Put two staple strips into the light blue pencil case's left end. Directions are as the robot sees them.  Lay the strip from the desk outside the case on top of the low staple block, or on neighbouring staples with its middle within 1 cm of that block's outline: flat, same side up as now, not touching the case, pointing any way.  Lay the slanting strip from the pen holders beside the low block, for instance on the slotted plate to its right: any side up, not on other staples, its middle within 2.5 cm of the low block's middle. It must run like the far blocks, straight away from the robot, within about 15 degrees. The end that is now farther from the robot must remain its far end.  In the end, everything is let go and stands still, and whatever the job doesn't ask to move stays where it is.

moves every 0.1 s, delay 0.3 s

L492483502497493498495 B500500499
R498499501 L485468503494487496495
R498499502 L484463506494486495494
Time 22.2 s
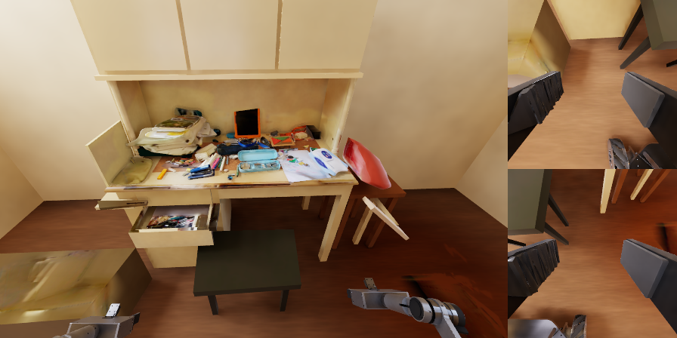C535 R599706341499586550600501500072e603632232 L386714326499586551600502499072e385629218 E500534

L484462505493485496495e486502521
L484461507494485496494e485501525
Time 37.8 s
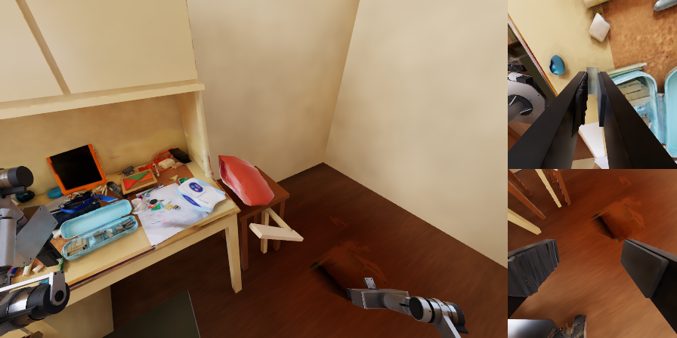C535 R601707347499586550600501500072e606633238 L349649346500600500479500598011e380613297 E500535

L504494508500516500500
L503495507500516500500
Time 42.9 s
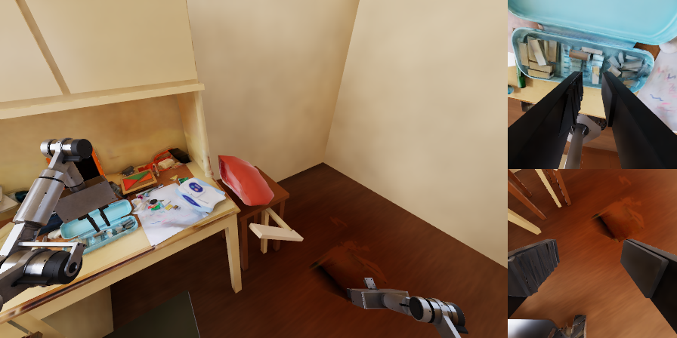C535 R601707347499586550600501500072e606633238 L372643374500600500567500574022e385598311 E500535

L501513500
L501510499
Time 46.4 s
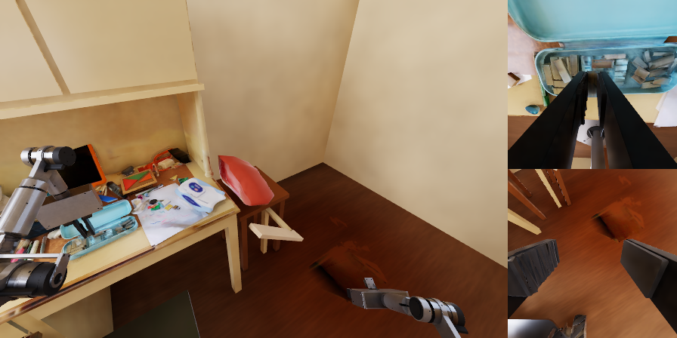C535 R601707347499586550600501500072e606633238 L362646369500600500581500558011e377601307 E500535

L499513500
L499509499
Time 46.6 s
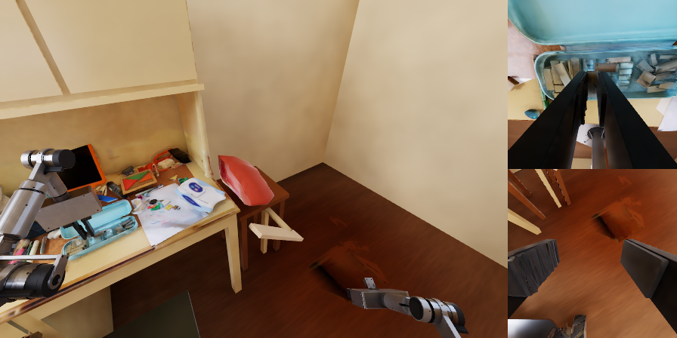C535 R601707347499586550600501500072e606633238 L361648369500600500581500558011e376602306 E500535

L499505499
L500506500
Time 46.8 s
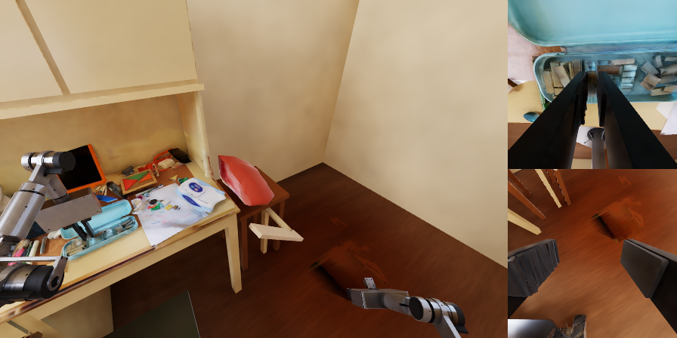C535 R601707347499586550600501500072e606633238 L360650369500600501581500559011e376602305 E500535

L500505500500501500504
hold
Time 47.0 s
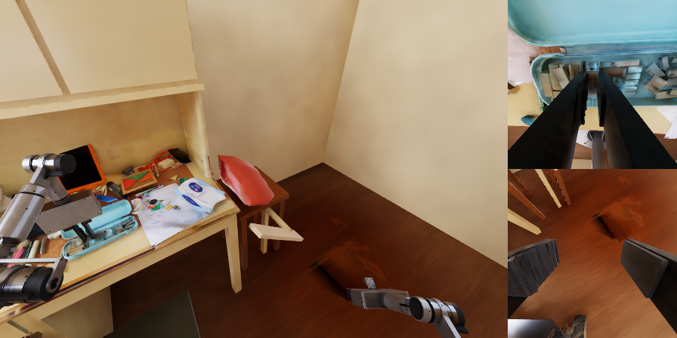C535 R601707347499586550600501500072e606633238 L360651369500600500581500559011e376603305 E500535

hold
hold
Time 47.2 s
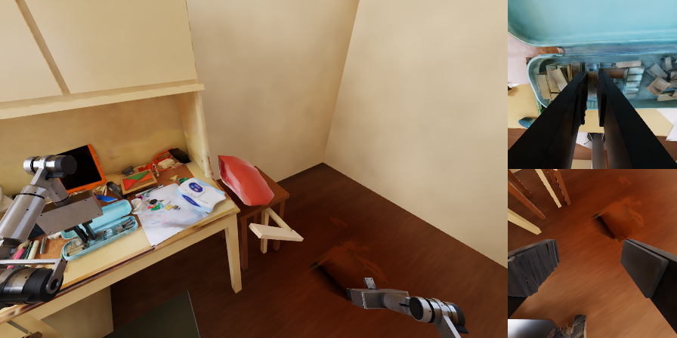C535 R601707347499586550600501500072e606633238 L360652369500600501581500558012e376603305 E500535

hold
hold
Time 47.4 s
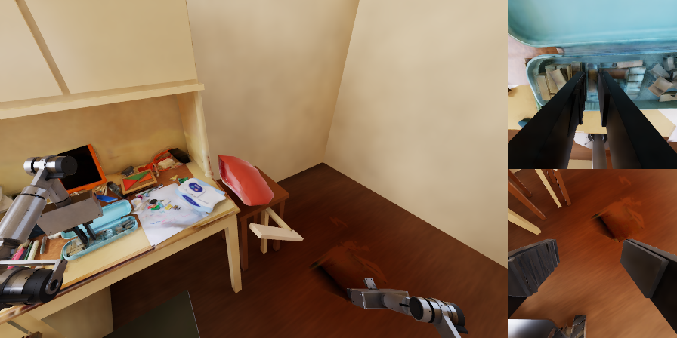C535 R601707347499586550600501500072e606633238 L360653369500600500582500558014e376603304 E500535

L500494500
L500488500
